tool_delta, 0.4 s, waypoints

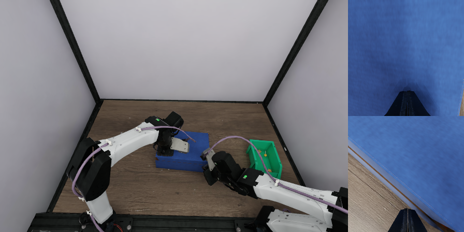R 149 727 351, -41 72 56, 81 1 58, 0. L -15 692 425, 13 96 24, -8 25 -96, 0. Camera 804, 1 73 68, 100 -1 0

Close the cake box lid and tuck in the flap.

R516504498497504501500 L494517514491496500500
